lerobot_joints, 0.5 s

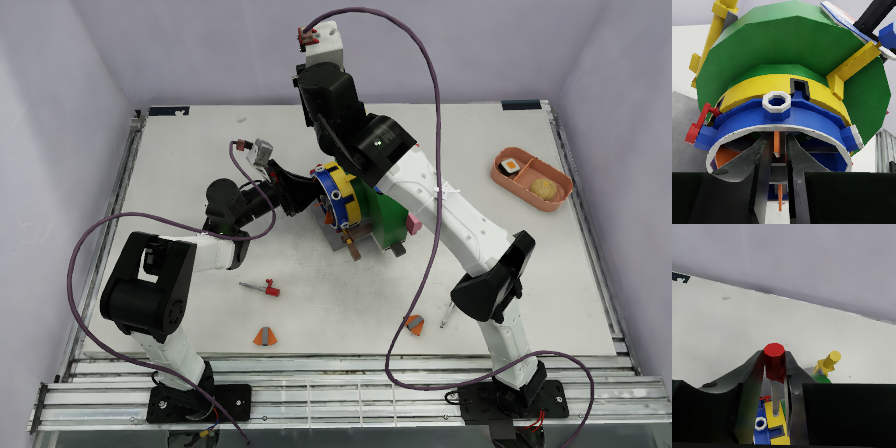R joints 48 120 140 -35 36 7, 444 55 390, 96 19 -22, 21 -98 6, 16. L joints -15 100 42 68 45 -37, 382 65 199, 50 -86 12, -78 -38 50, 12. Camera -165 18 971, 51 2 -86, -1 -100 -2
{"right_j1.pos": 47.9, "right_j2.pos": 120.1, "right_j3.pos": 140.0, "right_j4.pos": -35.2, "right_j5.pos": 35.9, "right_j6.pos": 6.5, "right_grip.pos": 20, "left_j1.pos": -15.2, "left_j2.pos": 100.4, "left_j3.pos": 42.3, "left_j4.pos": 67.7, "left_j5.pos": 44.8, "left_j6.pos": -36.7, "left_grip.pos": 14}

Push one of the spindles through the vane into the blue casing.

{"right_j1.pos": 49.5, "right_j2.pos": 120.5, "right_j3.pos": 129.8, "right_j4.pos": -25.5, "right_j5.pos": 34.7, "right_j6.pos": 3.2, "right_grip.pos": 0, "left_j1.pos": -15.2, "left_j2.pos": 100.4, "left_j3.pos": 42.3, "left_j4.pos": 67.7, "left_j5.pos": 44.8, "left_j6.pos": -36.7, "left_grip.pos": 0}
